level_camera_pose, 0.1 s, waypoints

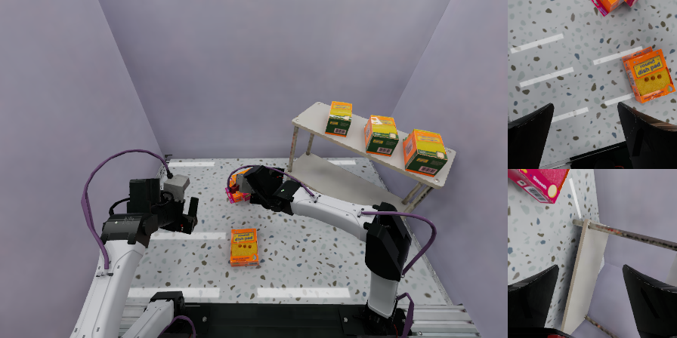R 66 604 519, -2 52 85, 15 -84 52, 87. L -238 590 356, 19 71 67, 96 0 -27, 86. Camera 809, -2 72 70, 100 2 0
R516651380498552585515416552087 L441648339519571567596500473086

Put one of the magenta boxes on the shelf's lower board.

R509659382495549587501413549087 L441648339519572567596499473087
